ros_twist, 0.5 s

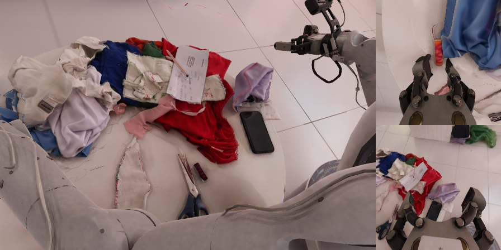R 453 -242 298, 79 13 -60, 16 -99 -1, 121. L 444 504 22, 30 5 -95, 20 -98 1, 32. Camera 62 462 822, 36 -46 -81, -44 -85 28

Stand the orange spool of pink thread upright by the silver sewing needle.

right_twist: {linear: {x: 0.000, y: 0.000, z: 0.000}, angular: {x: 0.00, y: 0.00, z: 0.00}}
right_gripper: {position: 0.121}
left_twist: {linear: {x: 0.001, y: 0.001, z: -0.005}, angular: {x: 0.01, y: -0.01, z: 0.00}}
left_gripper: {position: 0.004}
